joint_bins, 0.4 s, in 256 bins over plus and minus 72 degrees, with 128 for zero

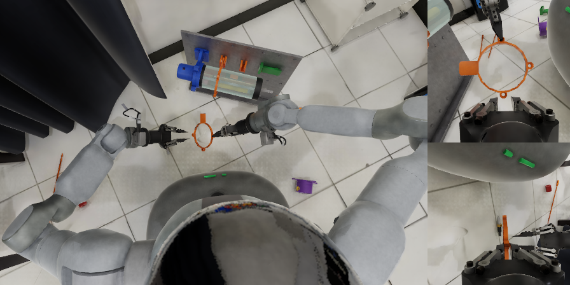R joints 16 44 -91 101 -48 19 -2, 338 2 251, -3 70 -71, -16 70 69, 9. L joints 51 -40 12 -83 -5 -21 46, 359 110 187, 11 -81 -57, -96 5 -27, 23. Camera 123 19 1268, 18 -1 -98, -6 -100 0

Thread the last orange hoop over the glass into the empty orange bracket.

121 127 125 123 117 121 138 0 147 138 116 125 101 120 113 61
